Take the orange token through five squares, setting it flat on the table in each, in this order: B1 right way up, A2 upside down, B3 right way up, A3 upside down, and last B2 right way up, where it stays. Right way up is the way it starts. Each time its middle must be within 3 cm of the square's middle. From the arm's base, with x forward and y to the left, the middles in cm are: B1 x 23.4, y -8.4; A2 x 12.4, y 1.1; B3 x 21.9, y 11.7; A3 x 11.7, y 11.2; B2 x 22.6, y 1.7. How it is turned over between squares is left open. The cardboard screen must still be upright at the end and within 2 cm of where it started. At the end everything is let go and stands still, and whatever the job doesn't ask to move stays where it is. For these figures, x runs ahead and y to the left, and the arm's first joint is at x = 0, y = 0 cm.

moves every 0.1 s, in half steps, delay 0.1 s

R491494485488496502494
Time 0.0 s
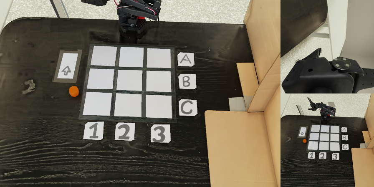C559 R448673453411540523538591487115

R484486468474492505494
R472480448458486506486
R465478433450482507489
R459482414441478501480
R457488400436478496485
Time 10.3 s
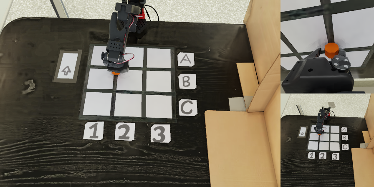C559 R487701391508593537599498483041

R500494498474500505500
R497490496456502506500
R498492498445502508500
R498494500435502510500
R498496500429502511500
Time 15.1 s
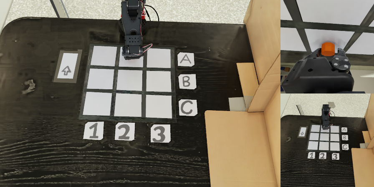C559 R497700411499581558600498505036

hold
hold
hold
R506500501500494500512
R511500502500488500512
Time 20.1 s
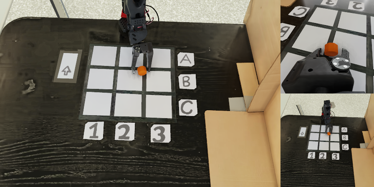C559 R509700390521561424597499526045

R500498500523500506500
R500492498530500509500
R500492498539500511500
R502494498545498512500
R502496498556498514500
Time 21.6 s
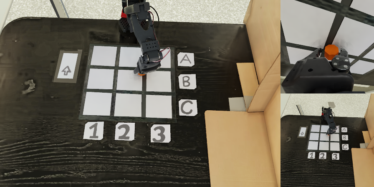C559 R508701391493593535597498525039

R492502500500504500479
R498502500500502500486
R498502500502502500488
R496502503502502500488
R496502503500502500488
R502490498496500499490
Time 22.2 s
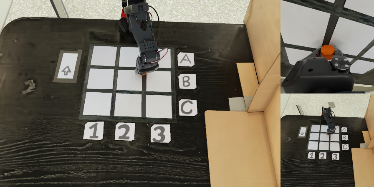C559 R507701391494593536597498523028

R504478499491498498490
R510476490468496494490
R516482487455494488490
R524490485440490485490
R527496483427490479490
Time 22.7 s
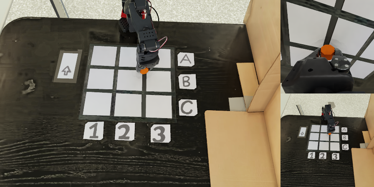C559 R509697389499599512597498525028

R529498482425490478490
R530498486428488477490
R528498489433490478490
R528496489437490477490
R525500491443492478490
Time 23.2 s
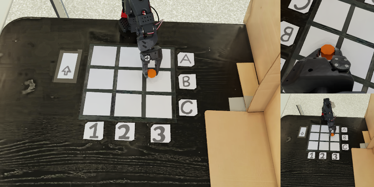C559 R515697384518587453594499533028

R523502494447492479490
R520512500458492483490
R518514501464492484490
R514518501473494489490
R513518502480494492490
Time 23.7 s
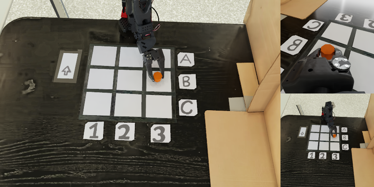C559 R521698381535549420592499540028

R510514500487496494490
R506510499493498497490
R504506499498498498514
R503504504500498500507
R503504504
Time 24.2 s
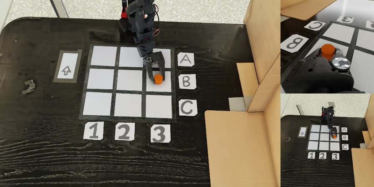C559 R522700381537542417591499541032

R504498501
R504498501
R504498501
R509498502500496498512
R511498506500494500512
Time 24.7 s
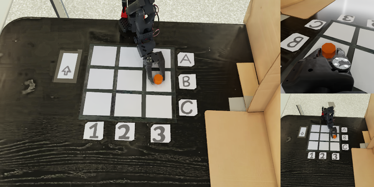C559 R522701381538542418591499542036

R509498504498496500508
hold
hold
hold
hold
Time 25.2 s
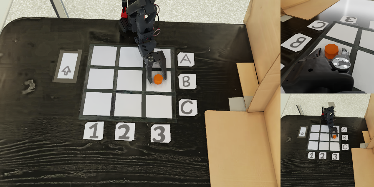C559 R524700381540541418590499544045

R491502498500504500488
R480502494502508500488
R485502495502508500473
R491500496500504500479
R496500499500502500486
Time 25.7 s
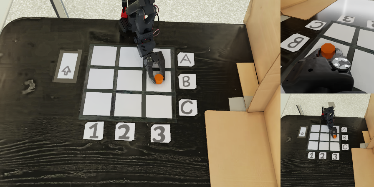C559 R522700381538541417591499542029

R498500498500502500487
R498500498500502500487
R496500499500502500487
R498492502507500503490
R503482504509498504490
R503478507518496509490
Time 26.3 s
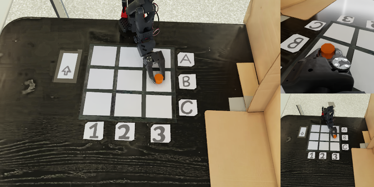C559 R522699381538542418591499541028

R504482511527496513490
R507484513534494516490
R507492517542494519490
R507492517547492522490
R509492517550492525490
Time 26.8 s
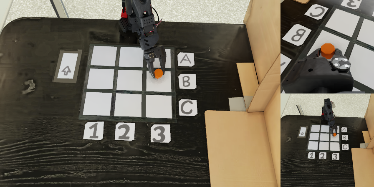C559 R522698386530574440590499544028

R510492519554490528490
R510494521559490532490
R507496525564490535490
R507498525566490536490
R506504523560490536490
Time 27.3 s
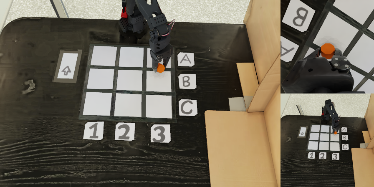C559 R522697392506600492587499549028

R506508521553490533490
R505512515539494523490
R506516509525496516490
R503514506514496508490
R503512504505498503490
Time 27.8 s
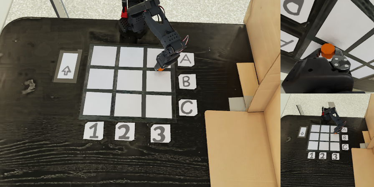C559 R523700396484594529585498553028

R502504502502498502514
R502504502502498502507
R502504502
hold
hold
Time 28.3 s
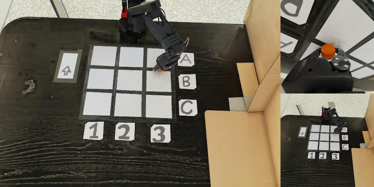C559 R523701396482593531585498553035

hold
R507500505500496500511
R510500508500492500511
R507498503488496492508
R504496497477500486500
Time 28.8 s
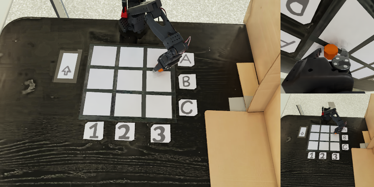C559 R524701397482594530583498556044

R501492496463502474500
R500492498451500467500
R500492500442500460500
R500496500437502457500
R498498502437502459500
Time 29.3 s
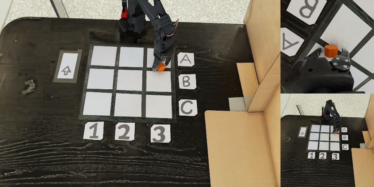C559 R525699396510599488583499556045

R496498503439502459500
R496500503447502465500
R496502503454502470500
R496504503463500474500
R495510507472500481500
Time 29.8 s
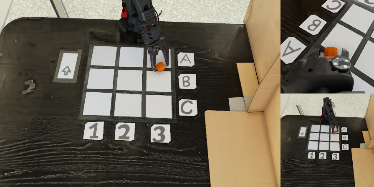C559 R526698394540570441583499556045

R497508505479500486500
R495508507486500490500
R495504505493502495500
R497504505
hold
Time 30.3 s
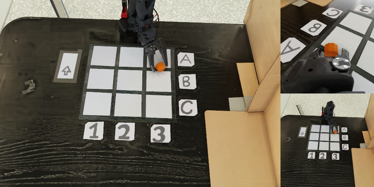C559 R526700395547556432583499556045

hold
R491500498500504502489
R486500490500510500489
R488500492500508500473
R493500497500504500478
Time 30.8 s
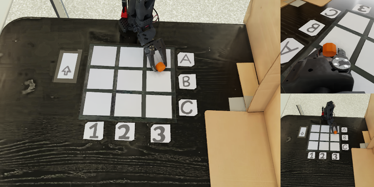C559 R525700394545556431584499554033

R498500498500502500486
R498498498500502500488
R498500498500502500488
R498498498500502500488
R498492502504500501490
R501484504507498503490
R501482506512496508490
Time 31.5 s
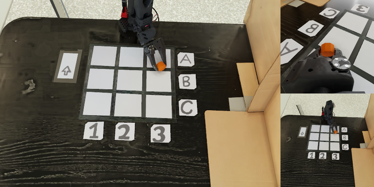C559 R524698394544558431584499554028

R501484508516496511490
R502486510523496516490
R504488511530494519490
R507488513539492525490
R504494520551492533490
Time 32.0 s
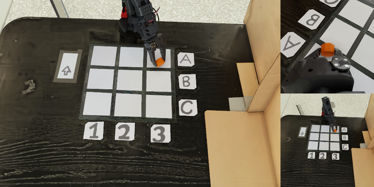C559 R523697398534580451583499555028

R504496524558490540490
R501500528564488547490
R501498528566488549490
R499498529567488553490
R499506525562488547490
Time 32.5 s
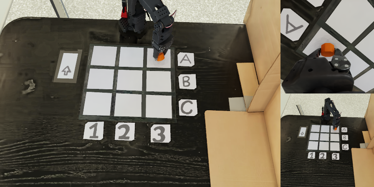C559 R522697405497600506579499561028

R500512522553490543490
R499514516537494532490
R502514510524494520490
R501512506512496510490
R501510504505496503490
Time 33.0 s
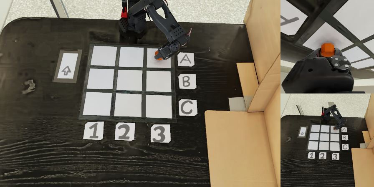C559 R521700409468586540576498565028

R502504502500498502514
R502502502500500502507
hold
hold
hold
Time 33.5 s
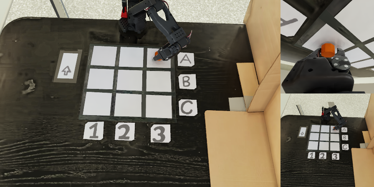C559 R521701410466585541576498565035

hold
R505500505500494500512
R508498509500492500512
R505498507500494500508
hold
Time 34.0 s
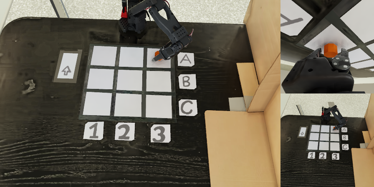C559 R523701411465585540573498568045

hold
hold
R495502495500504500488
R490502490500510500488
R492502491500508500473
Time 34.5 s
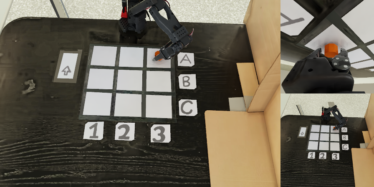C559 R522701410465585540573498568039

R495502497500502500479
R500500498500500500486
R498500498500502500488
R500502498500502500488
R498500500500500500488
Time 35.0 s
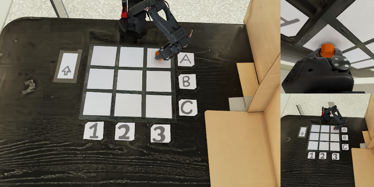C559 R522701410466585541575498566028

R500490498495502497490
R499478496493502493490
R499476486476506480490
R496480480464512470490
R492488471450516461490
R489494465436518453490
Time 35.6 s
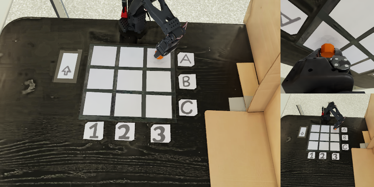C559 R522697406483596524579498562028

R485496466432520454490
R484498466431522456490
R484498468431520460490
R482498471434518466490
R481500475444516472490
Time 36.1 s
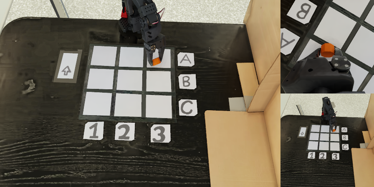C559 R519696396522590461588499548028

R484504479451514477490
R487508484462512483490
R486516492473510489490
R489516496480506492490
R492516500487504494490
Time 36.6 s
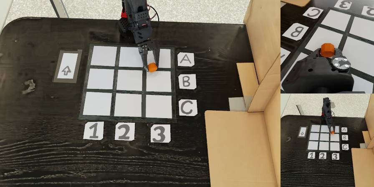C559 R516697390531562427592499538028

R494514499493502497490
R496512499498502498490
R500506498498502498514
R500504500500500500507
hold
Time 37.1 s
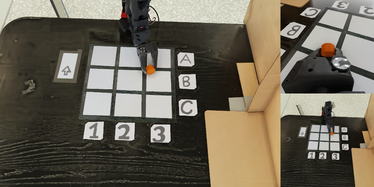C559 R515700391530558424593499536032

hold
hold
hold
R509498504498494500512
R520498508498488500512
R516500507500490500508
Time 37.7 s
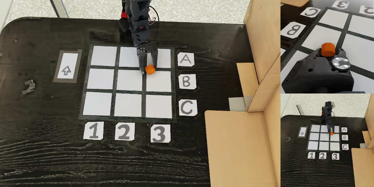C559 R515700391531557424593499538041

R507500505
R503502504
hold
hold
hold
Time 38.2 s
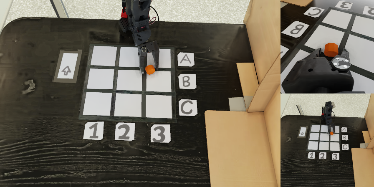C559 R516700391533557425592499540045

hold
hold
hold
R498500502509502502500
R496500503515502505500
R498496498522500510500
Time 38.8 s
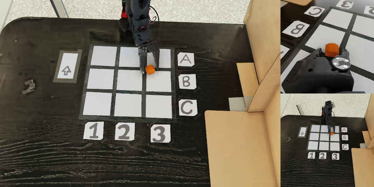C559 R517700391533560427592499540045

R498496500531500512500
R499490496536500516500
R499492496542500519500
R499494496553500523500
R499496496562500527500
